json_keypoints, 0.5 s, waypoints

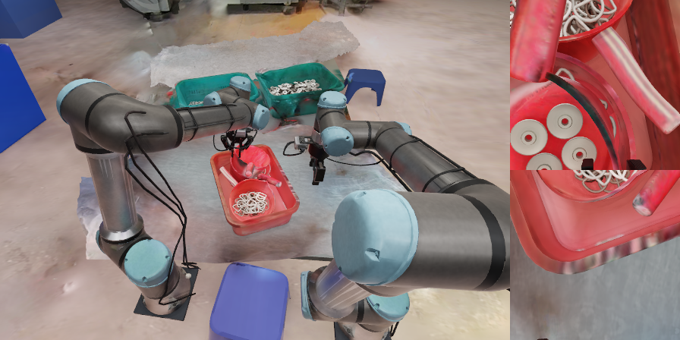R 399 -148 352, 1 0 -100, 100 9 1, 88. L 528 171 305, -12 9 -99, -25 96 11, 26. Camera -264 -16 1024, 70 9 -71, 13 -99 0
{"right": {"points": [397.6, -148.0, 472.3, 345.7, -152.3, 351.6, 452.9, -142.8, 353.1]}, "left": {"points": [542.9, 160.6, 423.8, 522.5, 193.1, 307.8, 533.8, 148.8, 302.5]}}

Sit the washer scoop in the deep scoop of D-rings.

{"right": {"points": [397.6, -147.7, 472.3, 345.7, -152.2, 351.6, 452.8, -142.7, 353.0]}, "left": {"points": [552.1, 154.0, 511.6, 526.9, 205.2, 397.7, 548.1, 122.5, 388.2]}}
